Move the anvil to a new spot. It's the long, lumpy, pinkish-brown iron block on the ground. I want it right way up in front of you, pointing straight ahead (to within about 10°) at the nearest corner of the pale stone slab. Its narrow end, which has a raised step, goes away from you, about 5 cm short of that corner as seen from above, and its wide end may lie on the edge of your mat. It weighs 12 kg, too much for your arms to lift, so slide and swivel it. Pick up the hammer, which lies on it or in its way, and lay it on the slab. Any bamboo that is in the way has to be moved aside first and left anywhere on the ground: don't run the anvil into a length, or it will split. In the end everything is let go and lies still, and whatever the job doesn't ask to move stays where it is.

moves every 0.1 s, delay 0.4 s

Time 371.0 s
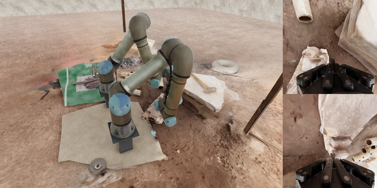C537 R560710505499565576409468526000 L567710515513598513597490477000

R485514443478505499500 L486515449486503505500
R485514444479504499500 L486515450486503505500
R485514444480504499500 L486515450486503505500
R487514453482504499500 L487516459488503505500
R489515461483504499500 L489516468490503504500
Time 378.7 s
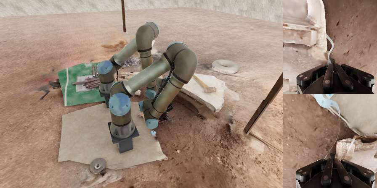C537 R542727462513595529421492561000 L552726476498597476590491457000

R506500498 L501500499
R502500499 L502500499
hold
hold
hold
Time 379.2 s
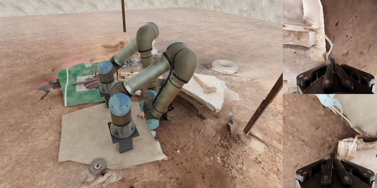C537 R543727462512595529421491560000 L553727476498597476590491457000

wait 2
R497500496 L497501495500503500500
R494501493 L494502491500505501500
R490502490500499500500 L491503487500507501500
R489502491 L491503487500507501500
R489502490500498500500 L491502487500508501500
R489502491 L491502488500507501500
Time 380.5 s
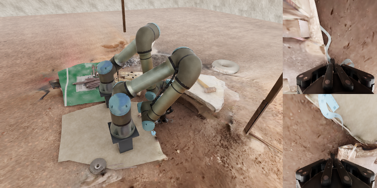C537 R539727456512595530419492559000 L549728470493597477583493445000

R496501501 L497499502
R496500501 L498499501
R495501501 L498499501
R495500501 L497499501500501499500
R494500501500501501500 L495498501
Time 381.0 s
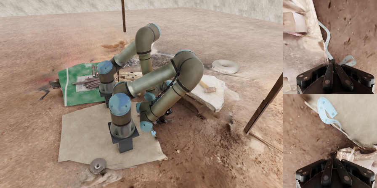C537 R537728455511595530419492558000 L546729468491597477581494442000

R492499502500502501500 L494498502501503500500
R491500502500503502500 L492498502501503500500
R490500503500503502500 L492499503500503500500
R489500503501503502500 L491499503500503499500
R500500500500500500500 L500500500500500500500
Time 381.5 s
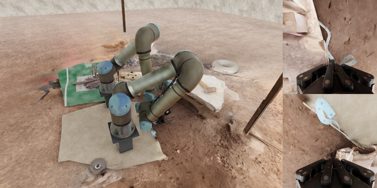C537 R536727455512595530419492559000 L546728468492597477580493441000

R500500500 L500500500500500500500
R505499498 L506502499
R506499497 L504501499
R506500497 L505501499
R505500497 L502499499
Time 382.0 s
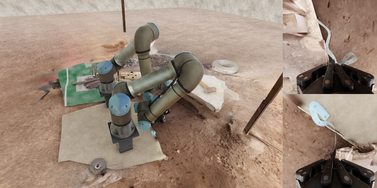C537 R535727456512595529421491561000 L545727468493597477578492438000

R501500499 L502499498
L501500499
hold
hold
hold
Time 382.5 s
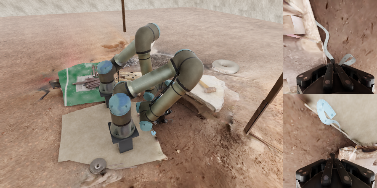C537 R538727455512595529420492560000 L546728467493597477578491438000

hold
R496503501 L498501500500499501500
R491505502 L495502500501499502500
R490505503 L495502501
R493502502 L496501501
R496500501 L497500502
R496500501 L497500502
R496501501 L498499502
R496501501 L498499502
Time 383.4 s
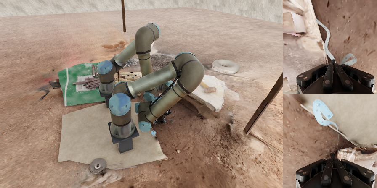C537 R536728455512595530420492560000 L545728467491597478579493439000

R495500501500501501500 L497499502
R494500501 L496499502500501499500
R492500502500502502500 L494498502
R491500502500502502500 L492498503501503499500
R489500503500503503500 L491498503501503499500
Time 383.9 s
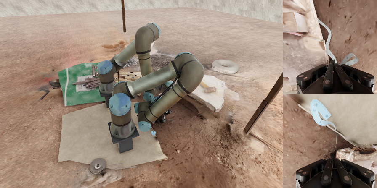C537 R535728456512595530421492560000 L545728468491597477579493439000

R490499503500503502500 L491499504501504499500
R489500504500503502500 L491499504500503499500
R489500504501503502500 L491499504500503499500
R488500504501503503500 L490499504501503499500
R500500500500500500500 L500500500500500500500
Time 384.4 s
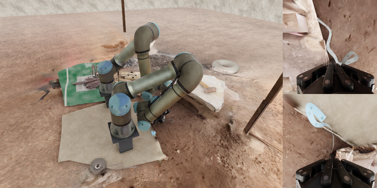C537 R533728456512595529423491563000 L543727468493597478577491436000

R500500500 L500500500500500500500
R504500498 L506502498
R508501497 L503501499
R506500497 L505501498
R505500497 L501500500
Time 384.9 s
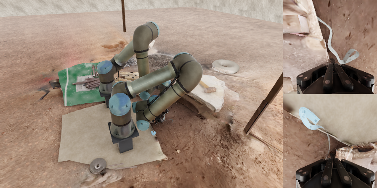C537 R531727457512595528426490566000 L541726468494597477574489434000

R502500499 L502500499
hold
hold
hold
hold
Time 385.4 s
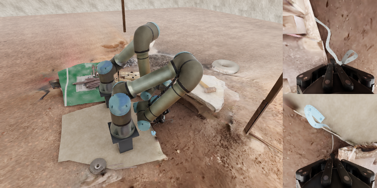C537 R533727456513595528425491565000 L543727468494597477574489434000

hold
R495501500500499501500 L498504500501499502500
R491503500 L495507500501498504500
R490503501 L495506501501498504500
R493501502 L496502501
R495500502 L498500502
R495500502 L497500502
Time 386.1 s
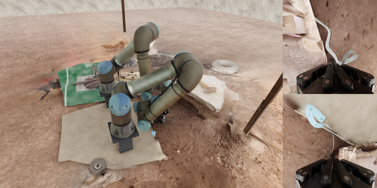C537 R533727456512595528425490565000 L543727468493597478575490434000

R495500501 L497499502500501499500
R495500501500501501500 L495498502
R493500502500501502500 L494498503500502498500
R491500503500502503500 L492498504501502498500
R489499503500502504500 L491499504501503498500
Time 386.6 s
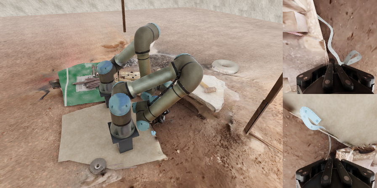C537 R531728456512595528424490565000 L541728468491597478576492435000

R489499504500503504500 L491499505501503498500
R490499504500503503500 L491499504501503498500
R490500504500503503500 L490499505501503498500
R500500500500500500500 L500500500500500500500
R500500500 L500500500500500500500
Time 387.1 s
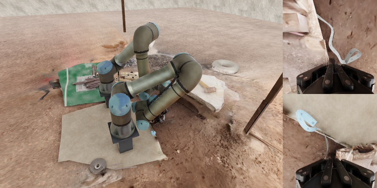C537 R529728457510596528427488567000 L540727468495597478573489433000

R503500498 L505502498
R506500496 L503501499
R506500496 L505500498
R506500497 L502500499
R502500498 L502500499
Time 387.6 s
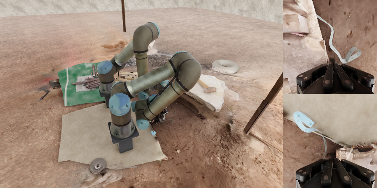C537 R528727457510596527428488568000 L539727469496598479572488431000

L501500499
hold
hold
hold
hold
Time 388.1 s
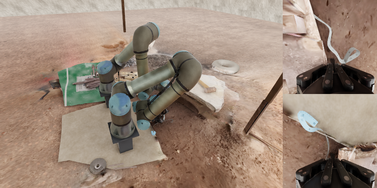C537 R530727456510596527428488568000 L540727468497598479571488431000

L502488500
L504476499
R500489498 L502462508502500497500
R501478496 L498459518503499495500
R497471510500499502500 L490461538507499491500
R493472525501499504500 L486465550509499488500
R487477544501498506500 L485471561511499485500
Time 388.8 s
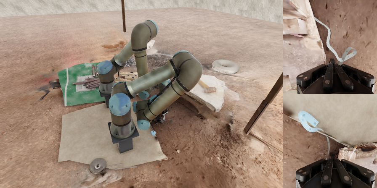C537 R530727456510596527428488568000 L541722468497598479571488431000

R485483550501498507500 L488473563510498485500
R482487556500498507500 L494478565501498498500
R483487555500498507500 L498481565492498510500
R483487555501498507500 L506486565484499519500
R483487555501498507500 L508490565483499520500
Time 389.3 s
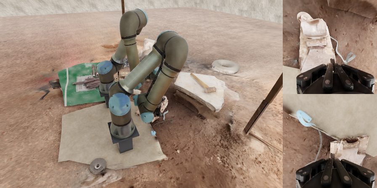C537 R527716465504596528428483567000 L536706487513599491570484430000

R484488556501498507500 L511492562484499519500
R486488557500498507500 L509494558485499518500
R498495557502499500500 L507502543489499514500
R509501557503500493500 L505509532491500511500
R526512549504502481500 L501518517496500506500
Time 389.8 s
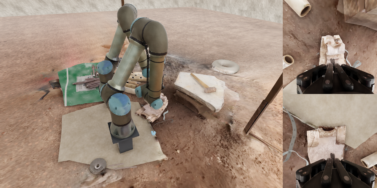C537 R519710491491595529428474564000 L537699517495597477574488434000

R536517543503503475500 L501520511
R539520534503503473500 L499523504
R538519530503502476500 L499524503
R525510521503501484500 L499522501
R514501515502501490500 L499520501
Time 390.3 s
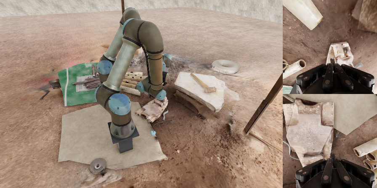C537 R522710515501595533426479563000 L539703534478590463577492436000

R504497508501501496500 L499512501
R502499504 L499506501
hold
hold
hold
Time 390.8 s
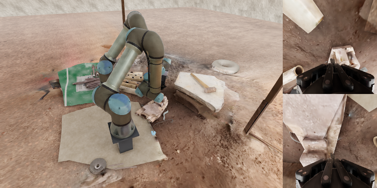C537 R535714526529589536424498565000 L539712534478590463577493436000

R502504499 L502502498
R504508498499500499500 L504505497499500499500
R504507497 L505504496
R503502498 L504500497
R503498498 L503497498
R504497498 L503496498
R503497499 L503497498
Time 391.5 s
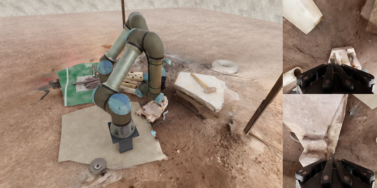C537 R535716526530588536424499565000 L540714534478590463577492436000

R502498499 L502497499
R502499499 L501498499
R502499499 L501498499
R502499500
R502499500
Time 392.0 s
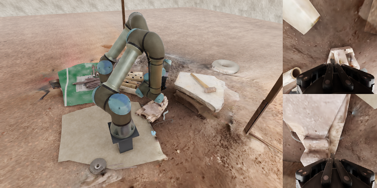C537 R536716526530589535424500565000 L541714533479590462577492436000

R502499499
R502499499
R502499499
R502499500
R502499500
R502499499
R502499499
R504498499 L504497499501501500500
R507496499499502499500 L508495498
R509495499498503499500 L511494497502502501500
R509494499498503499500 L511495497501503501500
R508494498499503499500 L509496497502504501500
R508495498499503499500 L509496497501504500500
R508496498499503499500 L508497496502503500500
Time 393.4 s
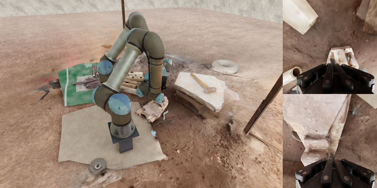C537 R537715525531589534425500566000 L542712533478590464576493435000

R507496498499503499500 L507497497
R505497499 L504499498
R504498499 L503500499
R503499500
R502499499
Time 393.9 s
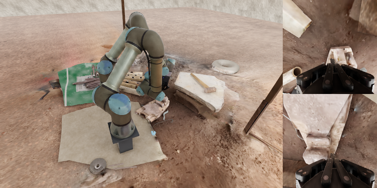C537 R540713525533589531428503569000 L545711532475591467573496432000

R502499499
R502499499
R502499499
R502499499
R502499499
R502499499
R502499499
R502499499
R502499499
R496490498 L500500500
R490481497 L498499502
R487479480498500504500 L498488504
R489485462497500509500 L498477506
R494494445497500513500 L499465502500500499500
R496500441497500514500 L501460498501500498500
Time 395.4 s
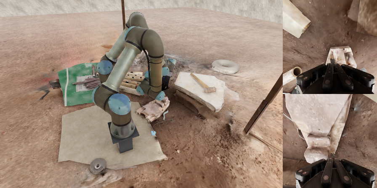C537 R540711524534589530429503570000 L546710532475591468573496431000

R497504439497500514500 L503473474502500490500
R496504439496500514500 L505489452504499484500
R496504438496500513500 L506503435504499480500
R496504438496499513500 L507504435504498480500
R496504438497499513500 L507506435504499480500
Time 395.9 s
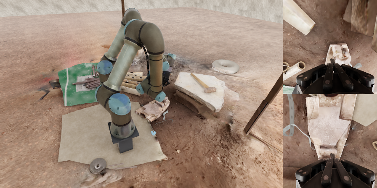C537 R536707505519595526429495570000 L546698531477592468573494431000

R496503439497500514500 L506506434505499480500
R492507442499502510500 L507506434505499481500
R488510446500503505500 L506507434505498481500
R482518462503504496500 L501515438504499483500
R482521476505505490500 L495524441504499484500
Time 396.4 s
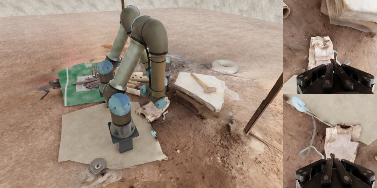C537 R534709476498598520431484570000 L550697503508596474569476432000

R485523489504503491500 L482541457500503502500
R491521493502502496500 L473551470496505519500
R498521497 L469554485494506527500
R500521498 L470550491495505524500
R501520499 L479538495497504516500
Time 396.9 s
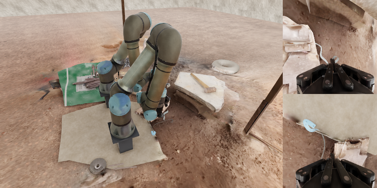C537 R528716458500597524434482573000 L550704474533592480561463431000

R501519499 L488528495498503511500
R501512499 L496514497500501504500
R500505500 L498507500
L499501501
hold
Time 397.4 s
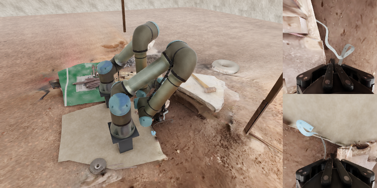C537 R527725456502597524435483574000 L539724467501596472565478428000

L499501502
L499501502
hold
hold
hold
R497501502500499501500 L499503502500501501500
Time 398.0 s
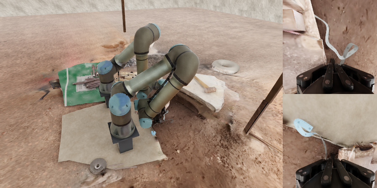C537 R527727456503597524435483574000 L538727466499596472566479427000

R494503504 L497506504
R494503504 L497505504
R498502503 L498502503
R499500502 L498500503
R499500502 L498499502
L498500502
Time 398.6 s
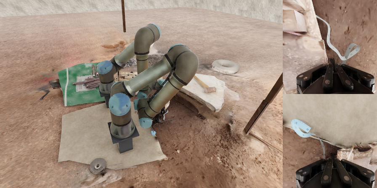C537 R525728457501597524434482573000 L538728467498596472565480427000

L498500502
L498500502
L498501502
L498501502
L498501501
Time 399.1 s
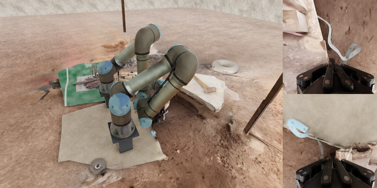C537 R525728458501597525434482573000 L537728468498596471565479427000

L498501501
L498501502
L498501502
L498501502
L498501501
L498501501
L498501501
L498501501
R499500501 L498501501
L498501501
L498501501
L498501501
L498501501
L498501501
L498501501
L498501501
L498501501
L498501501
L498501501
L498501501
L498501501
L498501501
L498501501
L498501501
R498500501500501501500 L497500502
R495499502 L495500504501501501500
R494499503500502501500 L493500504501502501500
R493499503501502500500 L493500504501502500500
R493500503501503500500 L492500504500502500500
R492500503500503501500 L491499504500502500500
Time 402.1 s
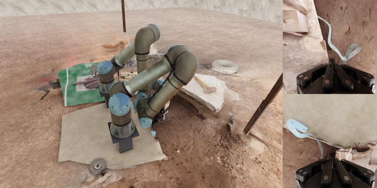C537 R524728458501597524435482574000 L537728468498596471565479427000

R492499504500503501500 L491499504500503501500
R491499504 L491499505501503500500
R500500500 L500500500500500500500
R500500500500500500500 L500500500
R505501499 L507504498
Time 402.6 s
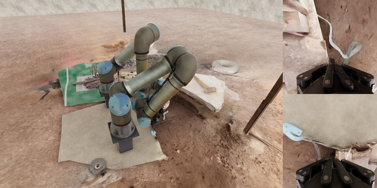C537 R522728459502597525438482576000 L535727468498596471562479425000

R505501500 L506502498
R506500497 L504501497
R504500498 L501500498
R504500497 L502500497
R503500498 L502500498
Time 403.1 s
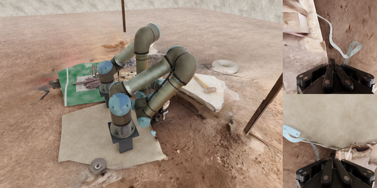C537 R522727459502597524439482577000 L536727468498596471562479424000

R502500498 L501500498
hold
hold
hold
hold
